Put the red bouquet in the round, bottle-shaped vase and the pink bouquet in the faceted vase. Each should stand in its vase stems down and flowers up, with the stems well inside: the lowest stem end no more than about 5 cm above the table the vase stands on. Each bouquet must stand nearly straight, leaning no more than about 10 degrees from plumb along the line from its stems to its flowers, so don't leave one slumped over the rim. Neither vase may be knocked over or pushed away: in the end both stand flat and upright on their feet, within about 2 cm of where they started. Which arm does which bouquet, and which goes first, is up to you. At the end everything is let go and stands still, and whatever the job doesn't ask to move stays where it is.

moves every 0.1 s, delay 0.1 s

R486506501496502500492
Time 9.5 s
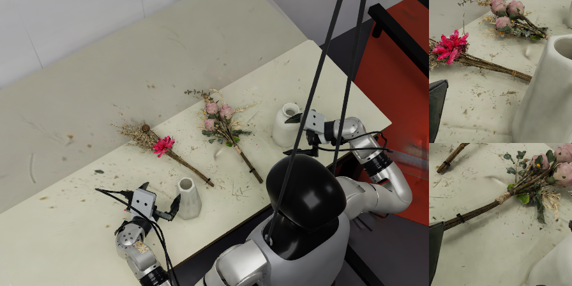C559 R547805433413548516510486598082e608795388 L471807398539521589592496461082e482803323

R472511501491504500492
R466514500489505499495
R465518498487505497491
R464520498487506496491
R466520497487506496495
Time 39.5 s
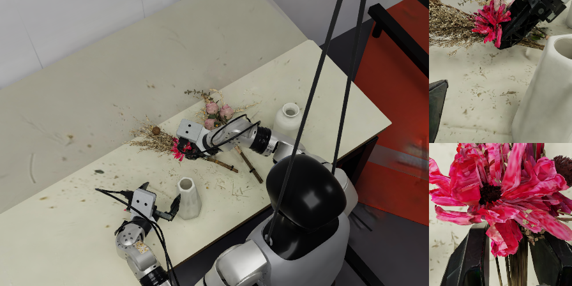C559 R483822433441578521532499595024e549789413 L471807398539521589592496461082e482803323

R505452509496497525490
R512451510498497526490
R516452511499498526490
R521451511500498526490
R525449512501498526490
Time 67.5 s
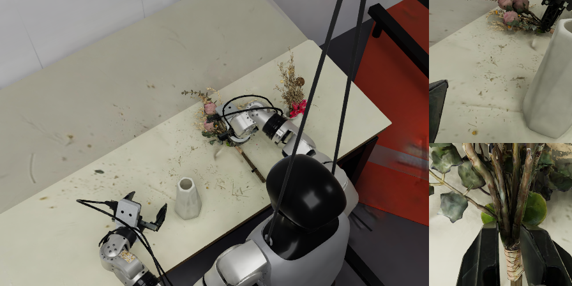C559 R515835448487596524586499552012e555789416 L463806391539521590592496461082e480800321

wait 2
R497489498506498505490
R495477495512497510490
R487467493514493515490
R478460493515490518490
R477462493513488517490
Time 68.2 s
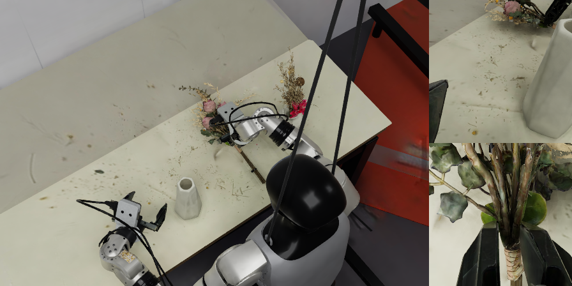C559 R512827446472589536582502558012e560795414 L463806391539521590592496461082e480800321

R477466490512487517490
R479467488511487517490
R481468487512487517490
R483466488512488517490
R483465487512488517490
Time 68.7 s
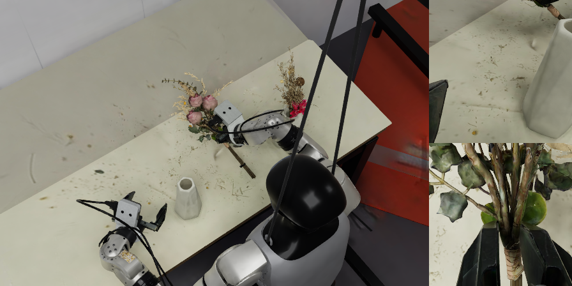C559 R502813440444572541567510574012e563797414 L463806391539521590592496461082e480800321

R484465485511488517490
R486465484511488517490
R488464483511488517490
R488464483511488517490
R489464482511489518490
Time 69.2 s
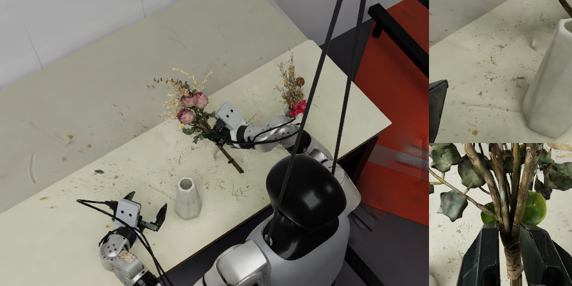C559 R497800433422550538549511586012e566798413 L463806391539521590592496461082e480800321

R490464481511489518490
R491463480511489518490
R491463479510489518490
R492464477509489518490
R492466476509488518490
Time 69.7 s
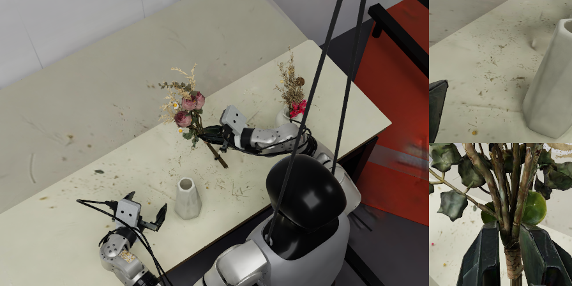C559 R492784423406522528530507595012e567799413 L463806391539521590592496461082e480800321

R491466473508488519490
R491467471508488519490
R490468469506488519490
R490471468504488519490
R491478473502491516490
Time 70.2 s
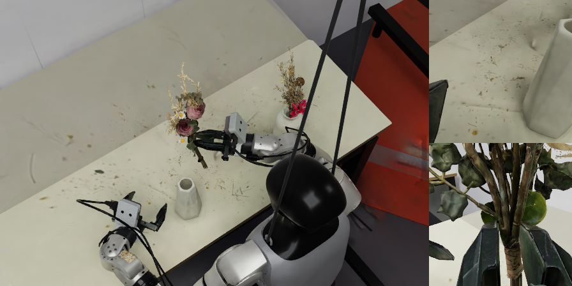C559 R488769410401493509509502600012e566800411 L463806391539521590592496461082e480800321

R494485481501494511490
R495492488501497507490
R496495491500497505490
R496495493500498505490
R497496495500498504490
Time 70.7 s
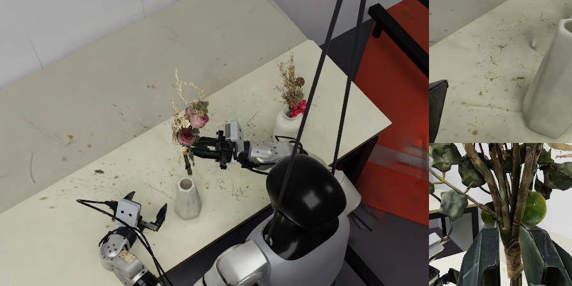C559 R485763402402478500499501600012e562802409 L463806391539521590592496461082e480800321

R497497495500499503490
R497497495499498503490
R497497495499499503490
R497498498
hold
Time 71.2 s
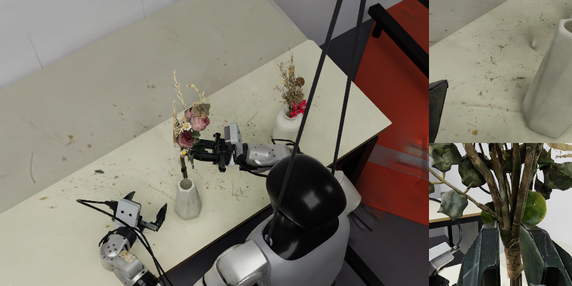C559 R485761399404473497496501600012e561803408 L463806391539521590592496461082e480800321

hold
hold
hold
hold
hold
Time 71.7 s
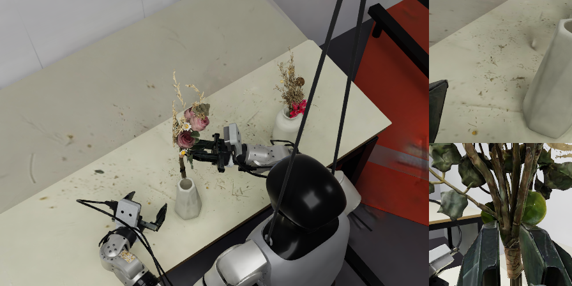C559 R484761399404473497497501600012e560803408 L463806391539521590592496461082e480800321

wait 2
R499507500498499497490
R498514499497498494490
R498522499496498494490
R499527499497499496490
R501532499
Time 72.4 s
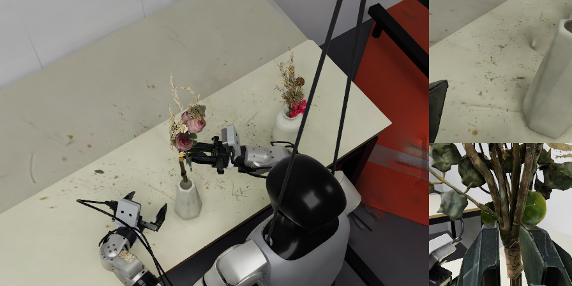C559 R484767399403478497495505600012e563805406 L463806391539521590592496461082e480800321

R502535500
R502538499
R502538498
R502525497
R502525498
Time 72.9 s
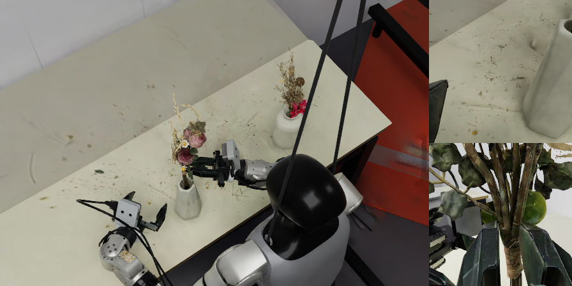C559 R484783399402479498496506600012e570810399 L463806391539521590592496461082e480800321

R502525498
R502528499
R502522497
R502517497
R502515497
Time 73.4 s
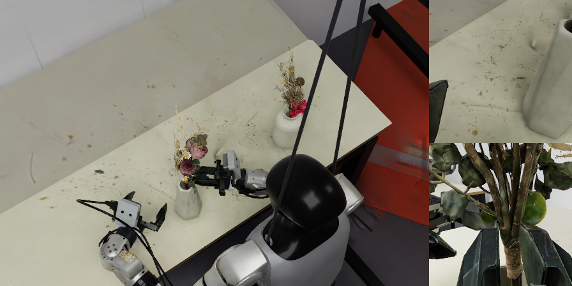C559 R485794400402479497496505600012e574813395 L463806391539521590592496461082e480800321

R502512498
R502510498
R501505497
R501505497e500503492
R501507498
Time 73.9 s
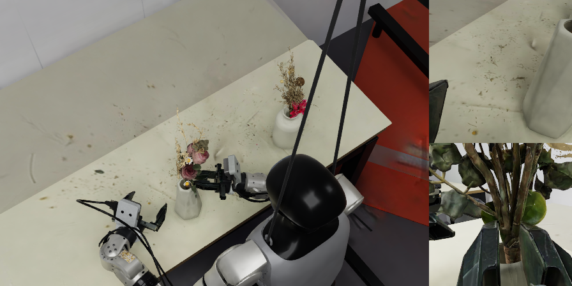C559 R485798399402478497496504600012e574813393 L463806391539521590592496461082e480800321

R501507499
R502507500
R502504499
R501503499
R501503499
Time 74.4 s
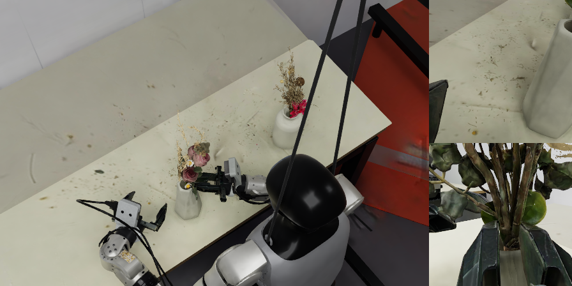C559 R486800399403477496495504600012e574814391 L463806391539521590592496461082e480800321

R501503499
R501503499
R501503499
R501503499
R500503499
R500502499
R500502500
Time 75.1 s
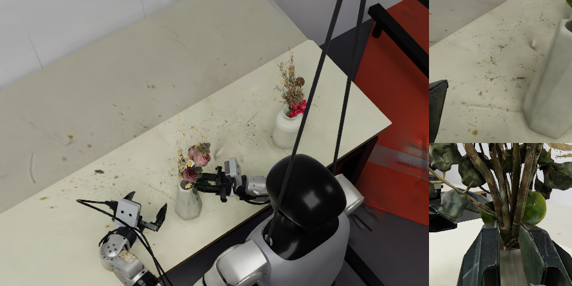C559 R486800399403477497495504600012e574814391 L463806391539521590592496461082e480800321

hold
hold
R500501500500500499518
R500501500500500499518
R500500500500499500513
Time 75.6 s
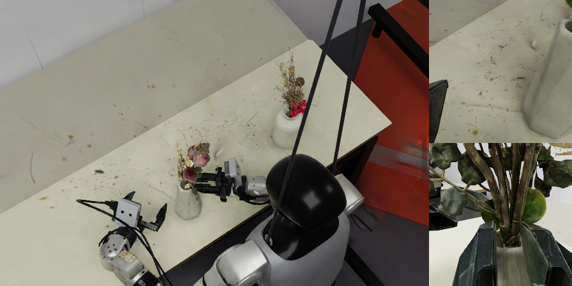C559 R486801399403478497495505600021e574814391 L463806391539521590592496461082e480800321

hold
hold
hold
hold
R508500500
R516502501
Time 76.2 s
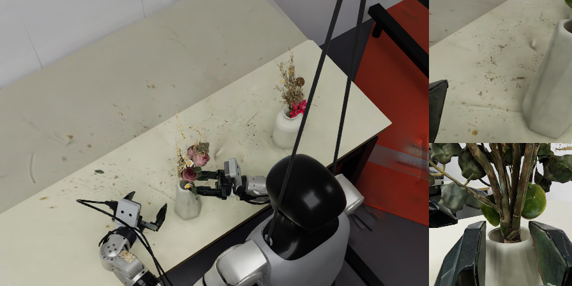C559 R486801399402478496495505600028e575814391 L463806391539521590592496461082e480800321

R524502501
R525498500
R521494500500501503500
R517493500500500503500
R515494501500500503500
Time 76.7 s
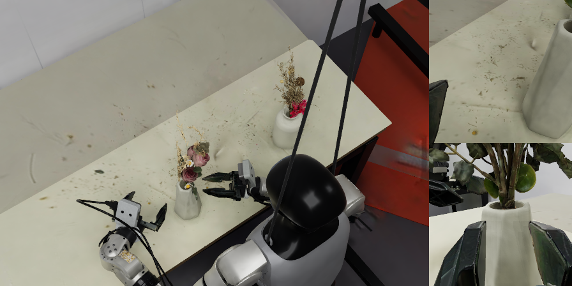C559 R496804399402480496495505600028e584813389 L463806391539521590592496461082e480800321

R514495501
R512495500
R510495500
R510495501
R510495501
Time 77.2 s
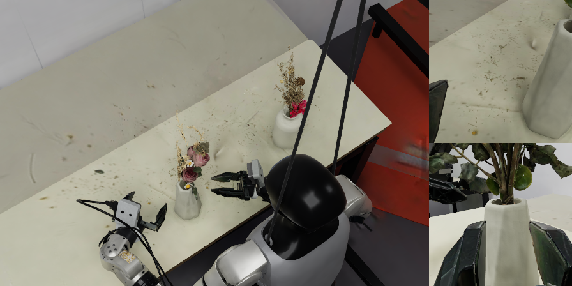C559 R500804399402479496495505600028e588811388 L463806391539521590592496461082e480800321

R510496501
R506496500
R503496500
R502496500
R502496500
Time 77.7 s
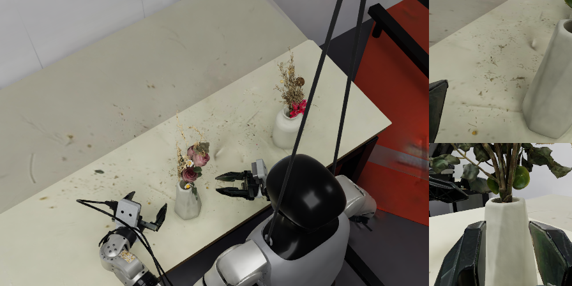C559 R502804399402479496495505600028e590811388 L463806391539521590592496461082e480800321

R502496501
R501498501
hold
hold
hold
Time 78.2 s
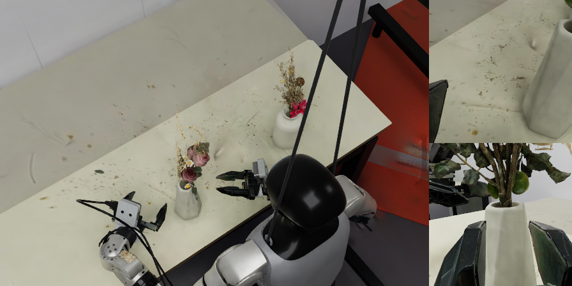C559 R503803399403478496495505600028e590811388 L463806391539521590592496461082e480800321

hold
hold
hold
hold
hold
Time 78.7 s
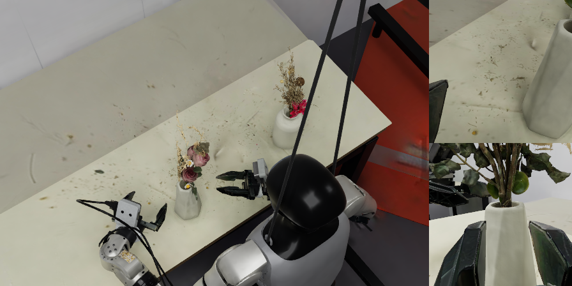C559 R503803399403478496495505600028e590811388 L463806391539521590592496461082e480800321

hold
hold
hold
hold
hold
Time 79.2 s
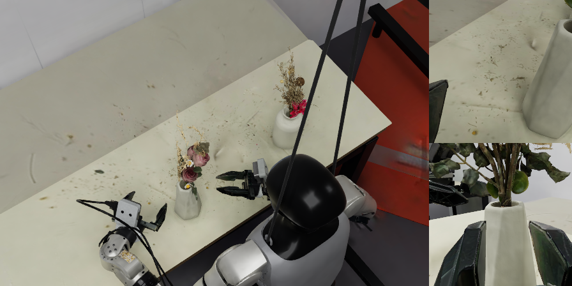C559 R503803399403478496495505600028e590811388 L463806391539521590592496461082e480800321

hold
hold
hold
hold
hold
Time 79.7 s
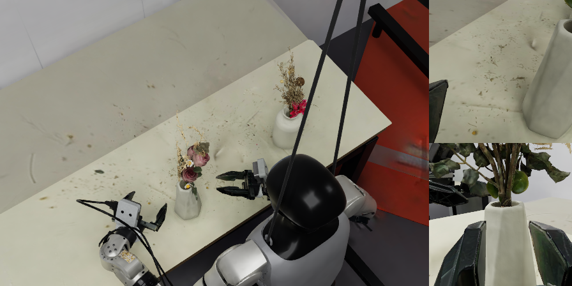C559 R503803399403478496495505600028e590811388 L463806391539521590592496461082e480800321

done
